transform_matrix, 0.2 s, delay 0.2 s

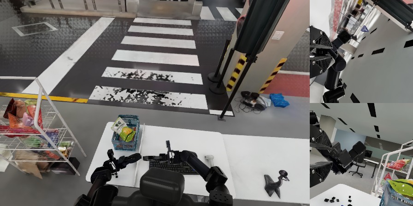R 382 117 229, -11 99 0, 29 3 -96, 23. L 390 163 243, 27 -92 30, -86 -8 51, 15. Camera -101 31 1332, 69 3 -72, 6 -100 2
right matrix: 0.952 0.286 -0.109 0.382 0.105 0.031 0.994 0.117 0.287 -0.958 -0.001 0.229; gripper: 0.023
left matrix: 0.442 -0.856 0.267 0.390 0.392 -0.083 -0.916 0.163 0.807 0.510 0.299 0.243; gripper: 0.015

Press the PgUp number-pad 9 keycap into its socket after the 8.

right matrix: 0.994 0.008 -0.111 0.387 0.111 -0.006 0.994 0.120 0.007 -1.000 -0.007 0.231; gripper: 0.024
left matrix: 0.199 -0.963 0.181 0.386 0.370 -0.097 -0.924 0.160 0.908 0.250 0.337 0.239; gripper: 0.000
